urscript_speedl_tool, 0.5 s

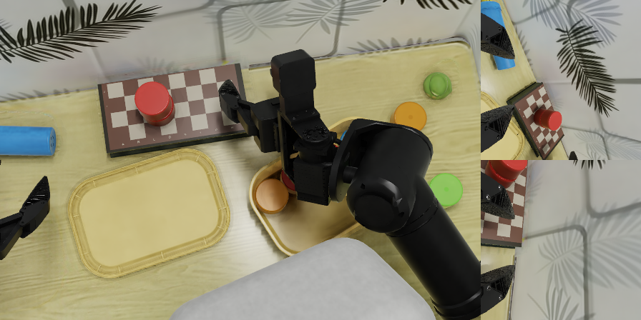R 16 992 332, -30 66 68, 95 13 29, 65. L -303 922 172, 27 58 76, 94 0 -33, 65. Camera 1119, 0 98 20, 100 0 0

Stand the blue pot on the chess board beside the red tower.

speedl(in_tool([-0.128, 0.204, -0.083, -0.63, -0.22, 0.47]), a=5) # right
rq_move(73) # right
speedl(in_tool([0.000, 0.000, 0.000, 0.00, 0.00, 0.00]), a=5) # left
rq_move(72) # left
